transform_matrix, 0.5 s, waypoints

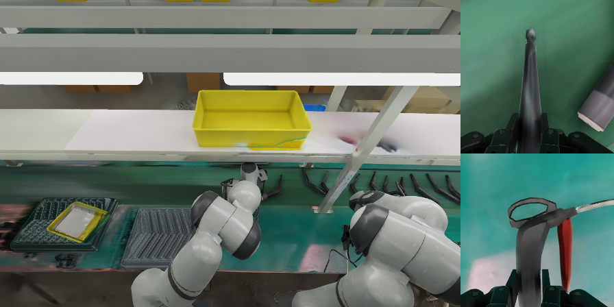R 307 -513 91, -3 25 -97, -34 -91 -23, 27. L 617 -75 41, 25 -14 -96, -50 -87 0, 25. Camera -68 53 1106, 68 0 -73, 1 -100 0
right matrix: 0.938 -0.345 -0.031 0.307 -0.327 -0.911 0.252 -0.513 -0.115 -0.226 -0.967 0.091; gripper: 0.027
left matrix: 0.831 -0.497 0.251 0.617 -0.476 -0.868 -0.144 -0.075 0.289 0.001 -0.957 0.041; gripper: 0.025

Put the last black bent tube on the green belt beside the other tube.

right matrix: 0.927 -0.370 -0.065 0.316 -0.365 -0.928 0.076 -0.579 -0.088 -0.047 -0.995 0.062; gripper: 0.000
left matrix: 0.884 -0.385 0.264 0.665 -0.372 -0.923 -0.101 -0.108 0.283 -0.009 -0.959 0.038; gripper: 0.000
